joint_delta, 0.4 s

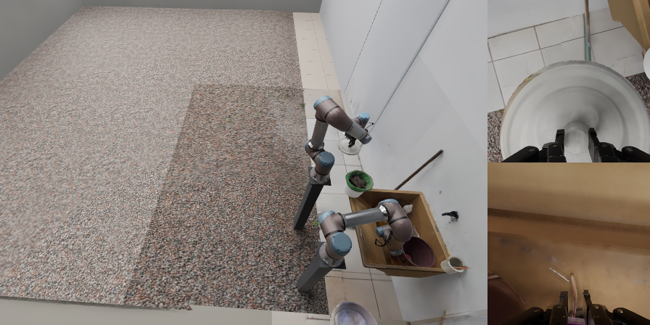R joints 105 -1 72 -172 -94 10, 646 -12 35, 21 -2 -98, -9 99 -4, 19. L joints 117 -93 134 -131 -90 -137, 270 592 546, 0 0 -100, -27 -96 0, 29. Camera -526 -828 2095, -4 60 -80, 100 6 0

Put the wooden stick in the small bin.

R500508489503500499500 L500500500500500500471
